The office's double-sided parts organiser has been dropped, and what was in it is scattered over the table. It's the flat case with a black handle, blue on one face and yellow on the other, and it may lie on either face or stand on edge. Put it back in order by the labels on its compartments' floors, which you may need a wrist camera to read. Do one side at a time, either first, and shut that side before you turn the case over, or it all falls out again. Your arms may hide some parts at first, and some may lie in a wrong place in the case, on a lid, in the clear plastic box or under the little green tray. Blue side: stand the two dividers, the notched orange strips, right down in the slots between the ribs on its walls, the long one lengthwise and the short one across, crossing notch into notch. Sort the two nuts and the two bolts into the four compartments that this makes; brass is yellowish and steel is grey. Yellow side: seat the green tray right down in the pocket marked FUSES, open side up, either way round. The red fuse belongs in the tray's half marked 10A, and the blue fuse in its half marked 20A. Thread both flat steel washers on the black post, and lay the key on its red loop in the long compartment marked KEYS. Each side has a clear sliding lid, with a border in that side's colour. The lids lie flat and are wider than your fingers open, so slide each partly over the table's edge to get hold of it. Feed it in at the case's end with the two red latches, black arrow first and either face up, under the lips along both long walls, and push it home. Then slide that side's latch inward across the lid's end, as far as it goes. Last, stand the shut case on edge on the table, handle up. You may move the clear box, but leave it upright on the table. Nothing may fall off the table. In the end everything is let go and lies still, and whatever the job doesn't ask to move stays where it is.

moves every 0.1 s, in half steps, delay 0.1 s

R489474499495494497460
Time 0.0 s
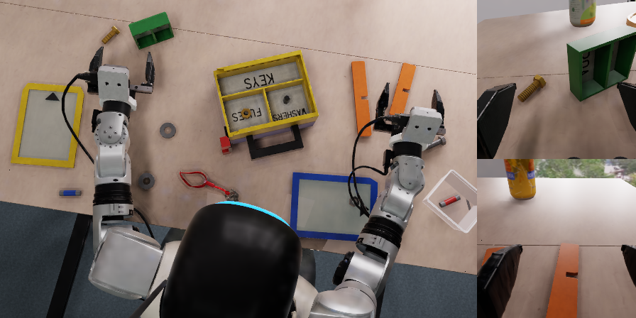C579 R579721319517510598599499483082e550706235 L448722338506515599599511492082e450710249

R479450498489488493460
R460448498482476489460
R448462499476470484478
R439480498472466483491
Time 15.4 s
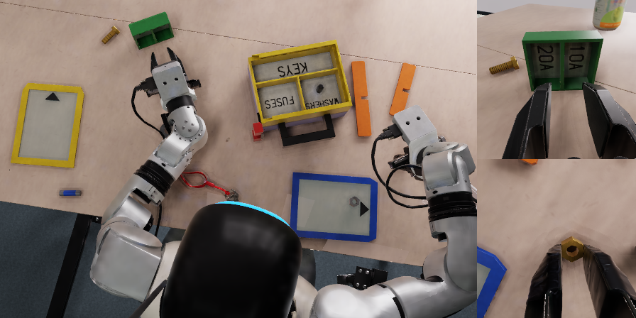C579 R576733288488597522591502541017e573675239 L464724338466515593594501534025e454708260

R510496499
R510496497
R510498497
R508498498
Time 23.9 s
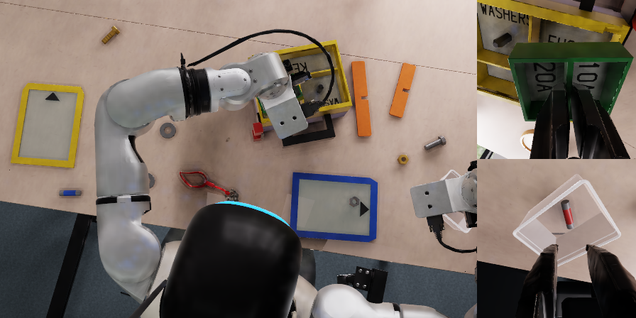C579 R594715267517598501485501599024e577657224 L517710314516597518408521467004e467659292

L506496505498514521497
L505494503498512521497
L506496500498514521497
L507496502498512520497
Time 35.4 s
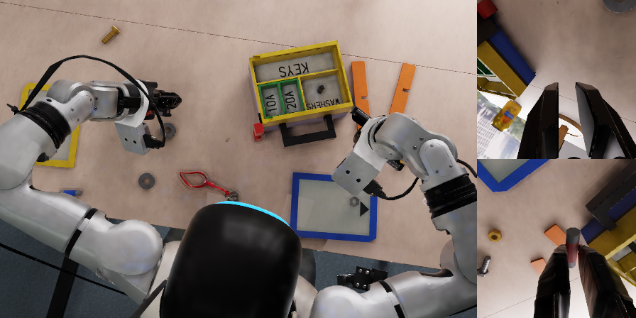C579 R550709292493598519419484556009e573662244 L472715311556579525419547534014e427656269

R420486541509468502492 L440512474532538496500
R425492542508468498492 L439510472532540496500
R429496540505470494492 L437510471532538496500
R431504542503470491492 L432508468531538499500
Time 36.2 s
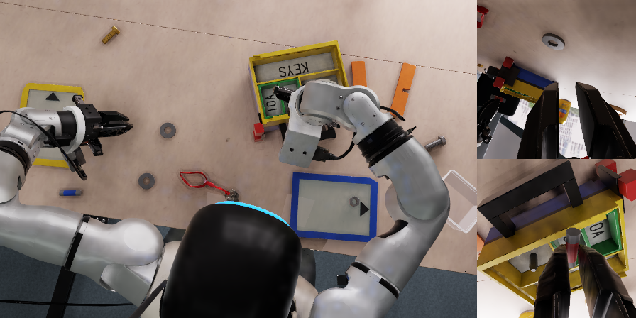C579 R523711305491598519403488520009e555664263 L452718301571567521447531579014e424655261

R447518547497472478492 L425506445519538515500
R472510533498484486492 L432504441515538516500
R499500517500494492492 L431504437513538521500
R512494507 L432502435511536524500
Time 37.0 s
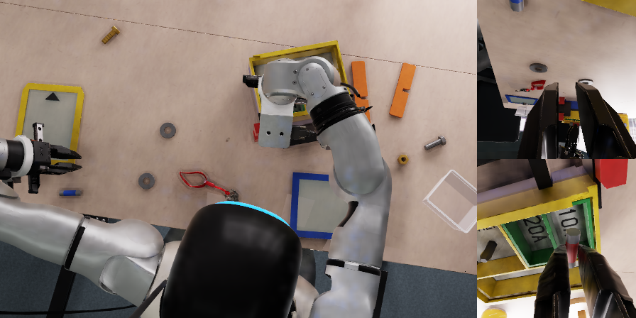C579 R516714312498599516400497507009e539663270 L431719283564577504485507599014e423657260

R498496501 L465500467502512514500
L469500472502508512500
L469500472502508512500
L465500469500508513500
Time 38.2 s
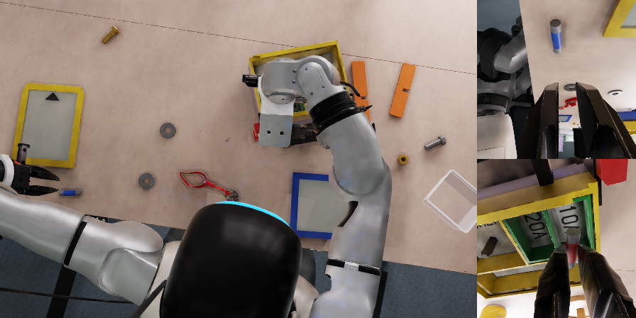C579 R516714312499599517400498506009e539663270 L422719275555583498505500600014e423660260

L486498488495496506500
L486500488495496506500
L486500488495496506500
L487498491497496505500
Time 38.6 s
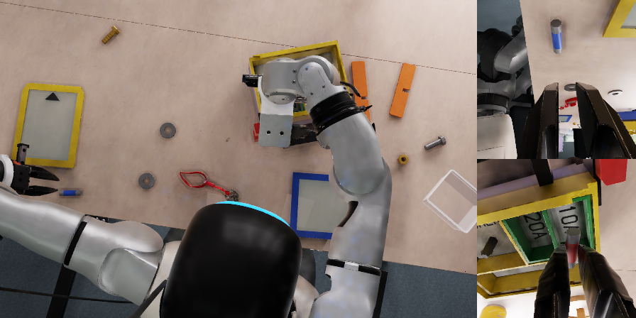C579 R516714312499599517400498506009e539663270 L422719274555584497505500600014e423660260

L492498494
L495498497
L498500499
L498500499
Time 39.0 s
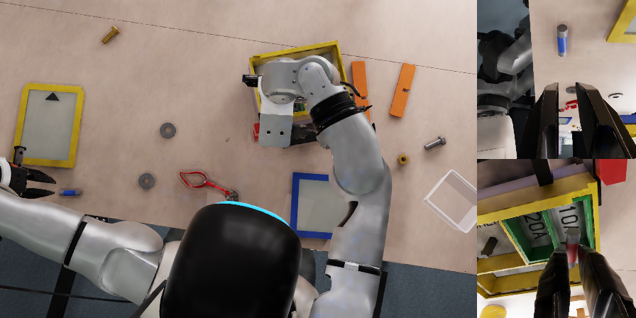C579 R516714312499599517400498506009e539663270 L421719273553584497503501600014e422659260

hold
hold
hold
hold
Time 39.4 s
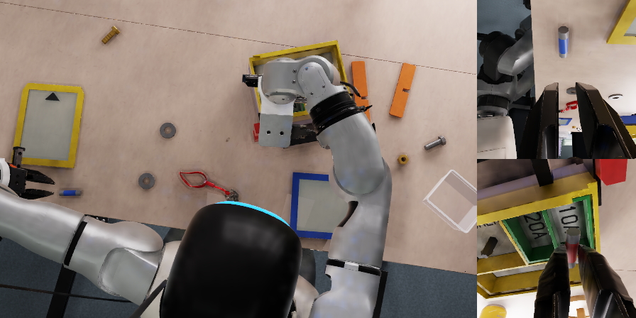C579 R516714312499599517400498506009e539663270 L420719273553585497503501600014e422659260

hold
R498506499
R495514497
R497522497
R501528498
R501528498
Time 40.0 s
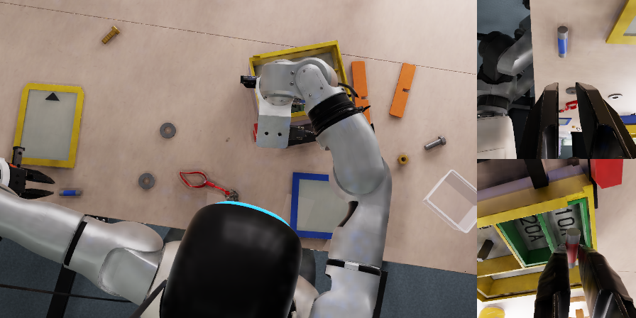C579 R515715312498598517400497506009e539664270 L420719273553585498503501600014e422659260

R501522498
R499520498
R499522498
R501524498
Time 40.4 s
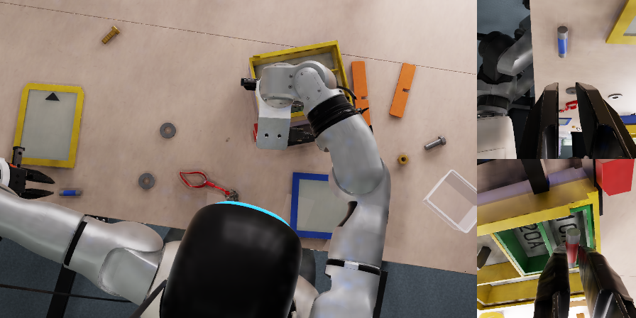C579 R515718312498598518400497506009e539665270 L420719273553585498503501600014e422659260

R503526497
R503520497
R501514498
R499508498
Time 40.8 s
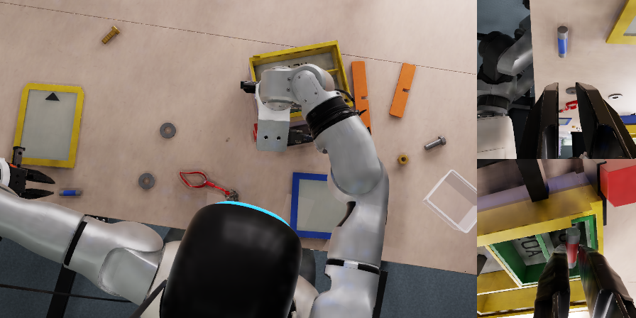C579 R515720312498598517400497506009e539666270 L420719273553585497503501600014e422659260

R499508498
R499508498
R501508498
R501506498
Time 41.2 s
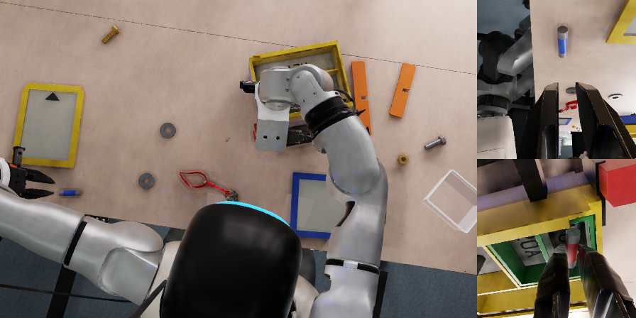C579 R515720312499598518400497506009e538666270 L420719273553585497503501600014e422659260

R501504498
hold
hold
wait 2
L502520499500498500516
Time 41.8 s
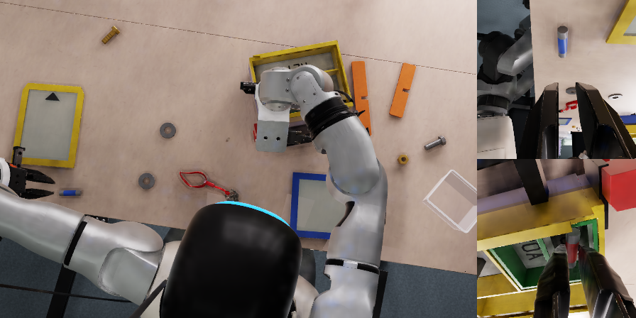C579 R515721312499599517400498506009e538667270 L420719273553585497503501600014e422660260

L503538497500496500516
L503534497500498500510
L501528496
L501526498
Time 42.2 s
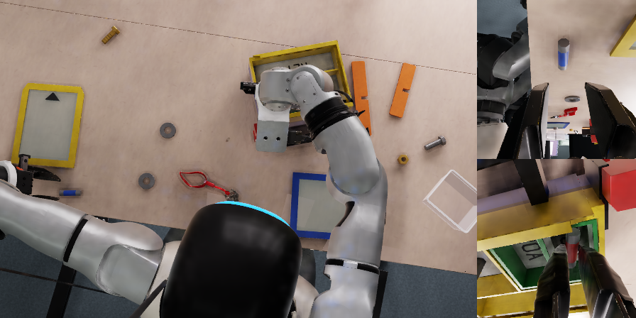C579 R515721312499599517400498506009e538667270 L421724273554584499501500600029e422663261

L503528495498500501500
L501520496
L499516498
L501516498
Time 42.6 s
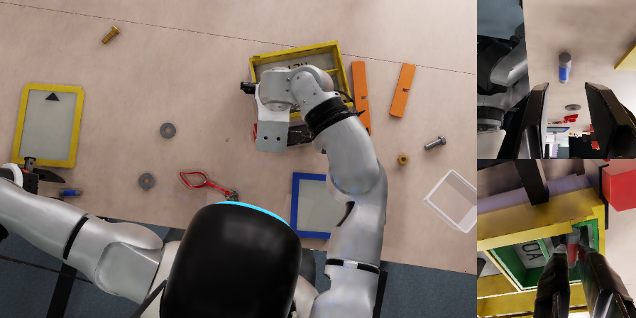C579 R515721312499599517400498506009e538667270 L422728273554584499501500600029e423667261

L501516498
L501516498
L501516496
L500512494
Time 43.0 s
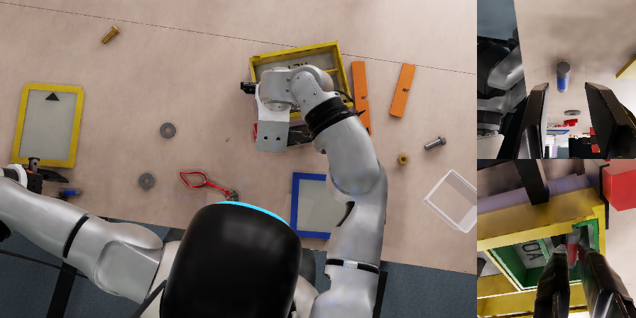C579 R515721312499599517400498506009e538667270 L422731273554584500501500600029e423669262

L498506494
L498502494
L499502496
L498502494
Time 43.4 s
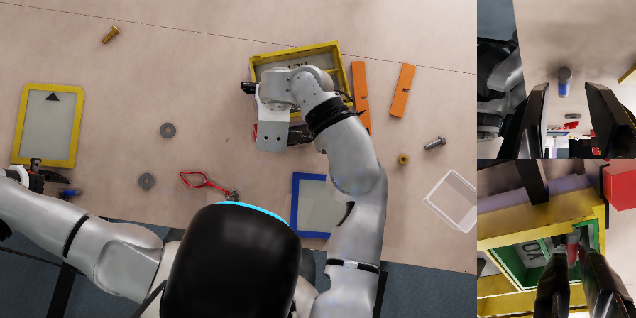C579 R515721312499599517400498506009e538667270 L423732273553585500501500600029e423670262

L499500496
hold
hold
L499500498500498500471
L500500500500498500471
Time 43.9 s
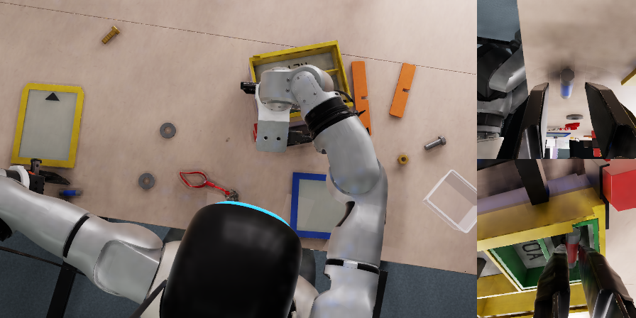C579 R515721312499599517400498506009e538667270 L422732273553585499501501600023e423670262

L498500501500500500484
L498498501500500500492
L499498502501500502492
L501500504502500499492
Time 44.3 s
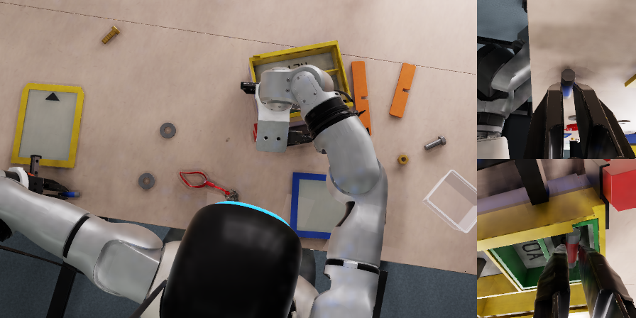C579 R515721312499599517400498506009e538667270 L422732272553585498501501600009e423670261

hold
hold
L504500507
L504500505
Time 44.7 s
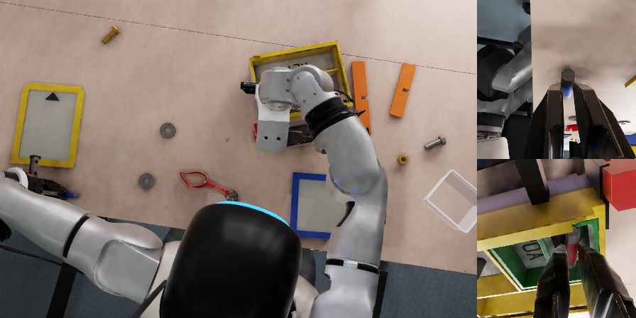C579 R515721312499599517400498506009e538667270 L422732272553585498501502600009e423670261

hold
hold
hold
hold
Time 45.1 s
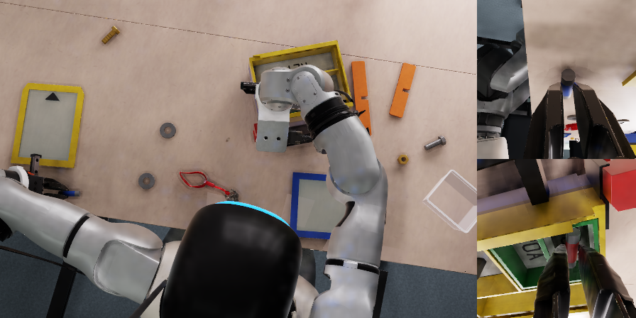C579 R515721312499599517400498506009e538667270 L422732272553585498501501600009e423669262

hold
R500500500500500500514 L511474507499496496492
R500500500500500500507 L519450515498492492492
R501472498500502500500 L537452524493482483492
R501444498 L551474524485476477492
R516436485498516509500 L564488539486470473492
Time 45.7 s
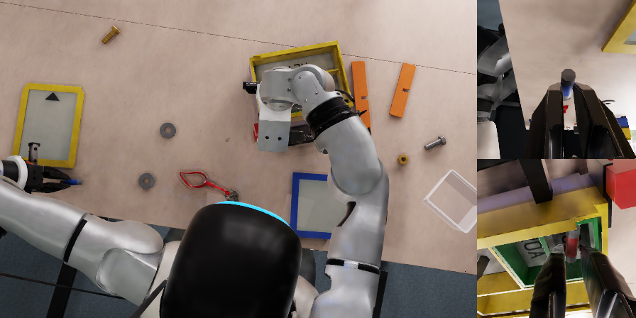C579 R516719312500599517400499507014e540666270 L427725277558581501495502600009e423662262

R527444473498526515500 L564486554489468472492
R538468461498536521500 L564488552489468472492
R534484454499538523500 L565486556491468471492
R536492454499540525500 L567484557491468471492
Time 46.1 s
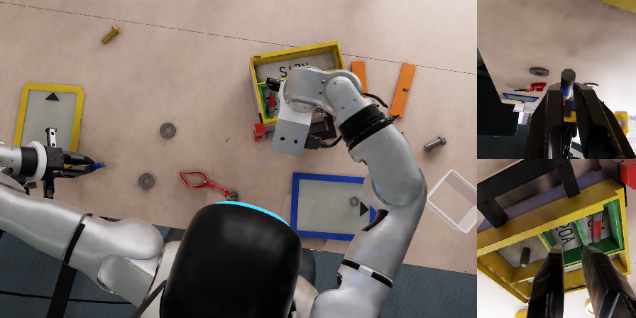C579 R525712307497599516403493524015e552663265 L438723285570571507479510597009e424660263

R537490455499540523500 L569484556491468471492
R535492458499540523500 L571480554492466475492
R540490461498542521500 L572478551491466478492
R540492461498542520500e545486442 L577476546490466480492
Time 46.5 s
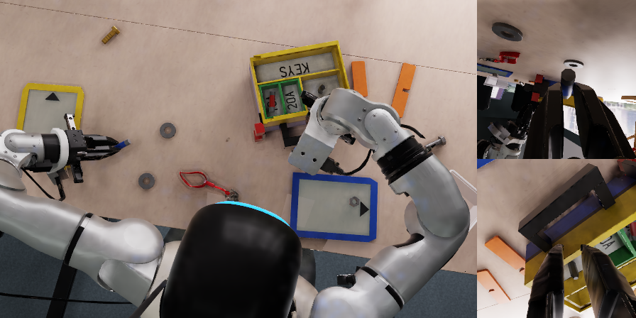C579 R535712299491598516414484549015e565665255 L449721293577562518463520591009e424659263

R539490463496542520500e539484442 L581478540487466483492
R542496458493542517500 L584472535486466488492
R542498460491542517500 L586470530483466491492
R543496462492544515500 L588468521482468495492
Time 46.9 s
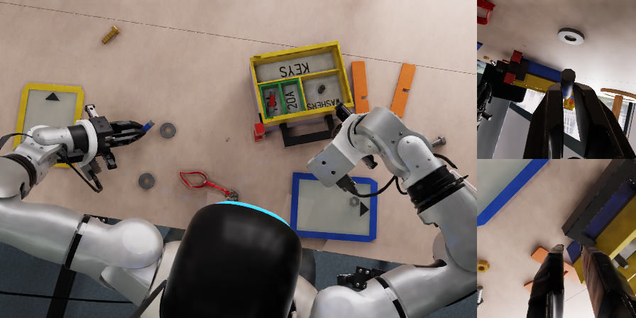C579 R544712292487598515432480571015e572662245 L460718300575559530446529579009e424656261

R543494464492544515500 L591466516480468498492
R543494464492544515500 L589464513479468500492
R543494464490544516500 L591462510479470500492
R543496464490544516500 L592462508477470501492
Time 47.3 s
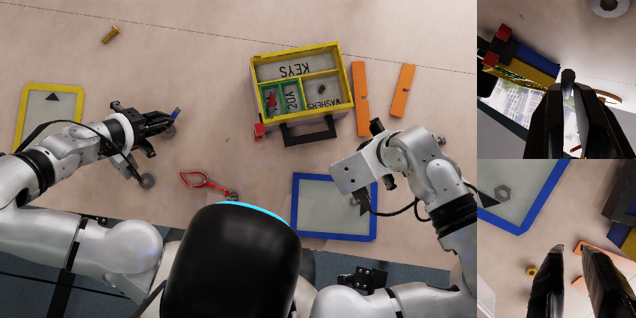C579 R554712284485598512455482588015e576660236 L473714304566564540429536561009e424654260

R543496464491544513500 L596460506477470501492
R544496466491544513500 L593462505478470503492
R544496466491546513500 L592462506480470504492
R544496466491546513500 L591468510481468508492
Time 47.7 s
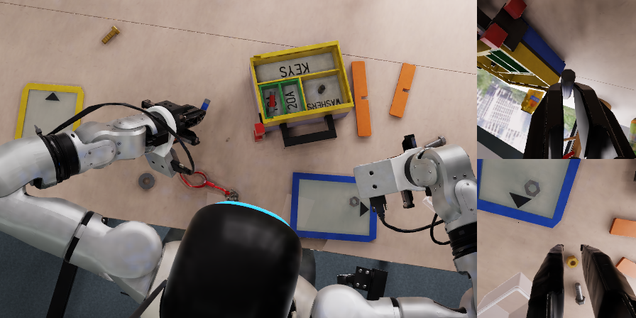C579 R562712277482598510481486597015e577658228 L487710306555572542417539540009e428655268

R548496465491548511500 L592470514483466512492e568532588
R547498463491548511500 L586478516482464516492e589536586
R547500463491548511500 L587474524486464517492
R549500460491548511500 L583474531489464520492
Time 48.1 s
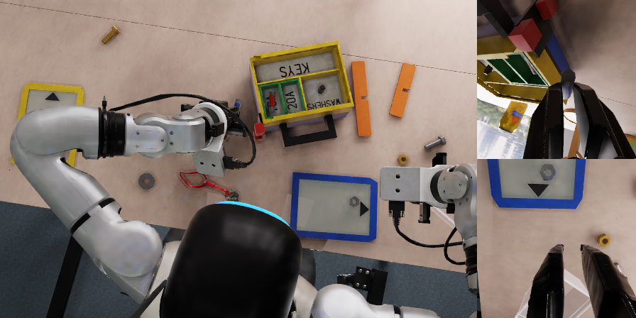C579 R571712270479597510509492599015e576655222 L501711306537584540407532519009e440661283

R547500463491548511500 L576486529488466522492
R532500476494532508500 L549484523493476512492
R529500479495530506500 L544486520495480512492
R528500477494530506500 L544488516495484512492
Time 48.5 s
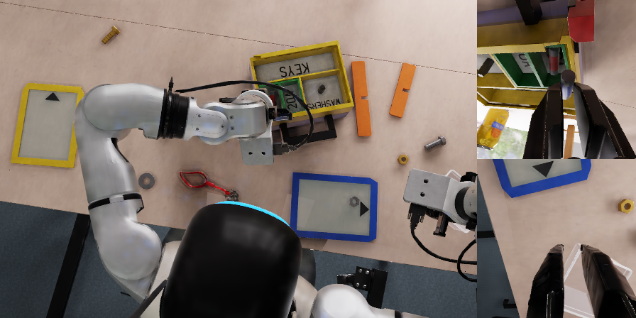C579 R578712265477597510531497595015e575653218 L511712310516591539402517500009e459663291

R532500474494532506500 L558490514493486512492
R522500483495522506500 L536486514496490507492
R512498490499512502500 L532484509497494505492
R505498496 L531484507499494504492
